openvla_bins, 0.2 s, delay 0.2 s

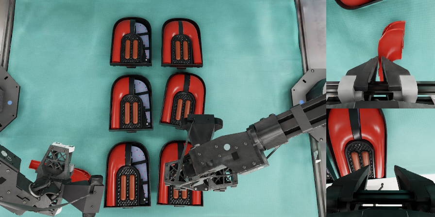R 85 175 687, 8 41 91, 100 0 -9, 46. L -235 151 713, 3 -4 100, -22 97 4, 4. Camera 791, 1 -23 -97

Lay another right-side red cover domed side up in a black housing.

128 128 127 128 128 128 178 128 128 128 128 128 128 0
